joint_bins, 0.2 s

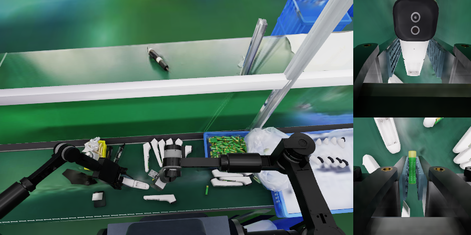R joints -8 91 -85 74 76 32, 290 64 83, 16 23 -96, 82 -57 0, 8. L joints 19 23 -104 73 -67 76, 308 206 24, -14 -46 -88, 96 -28 -1, 34. Camera 38 -20 1194, 46 -3 -89, -7 -100 -1

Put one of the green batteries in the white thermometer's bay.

124 148 159 137 122 81 0 128 128 128 128 128 128 69
